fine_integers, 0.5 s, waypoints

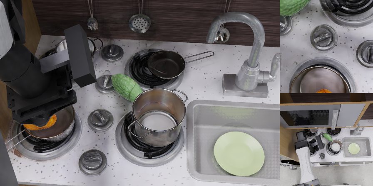R 338 83 78, 20 -26 -94, -94 -31 -11, 29. Camera -5 -118 607, 60 4 -80, 7 -100 0
33842,8345,7753,24197,-17827,4872,2897

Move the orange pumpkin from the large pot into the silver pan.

34748,8184,6068,23854,-18205,5498,2220
